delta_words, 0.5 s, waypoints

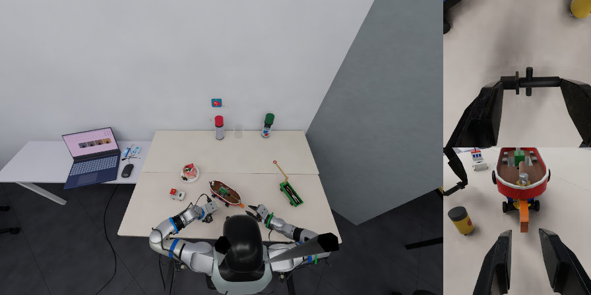R 119 941 319, -78 30 55, 58 1 82, 27. L -96 962 297, 35 91 21, 44 3 -90, 55. Camera 1008, -2 78 63, 100 3 0

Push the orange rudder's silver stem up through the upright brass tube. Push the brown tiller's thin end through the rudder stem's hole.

R right 0 tipaway 0 open 1 L right 8 down 18 away 1 tipnear 3 ccw 27 tipright 4 close 41
